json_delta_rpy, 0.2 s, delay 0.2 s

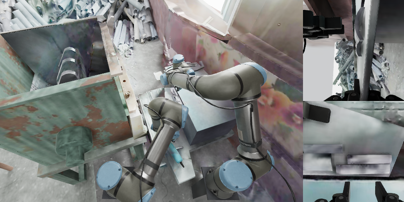R 698 -118 38, 5 -7 -100, 95 30 3, 40. L 607 -34 -12, 100 8 4, 4 -3 -100, 7. Camera -127 66 920, 62 3 -79, 1 -100 -3

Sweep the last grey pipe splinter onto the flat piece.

{"right": {"position": {"x": -20.7, "y": -55.4, "z": 8.8}, "grip": 0.45}, "left": {"grip": 0.00}}
